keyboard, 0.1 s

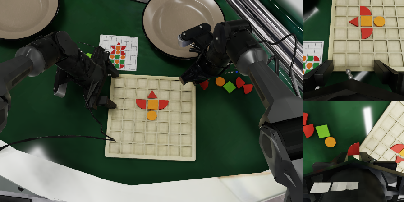R 173 814 386, -6 100 3, -87 -4 -50, 24. L -55 842 360, 50 86 -2, -4 0 -100, 76. Camera 865, 5 93 36, 100 -5 0

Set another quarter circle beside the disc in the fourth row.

R> a8 r1 s5 i1 q4 j1 x12
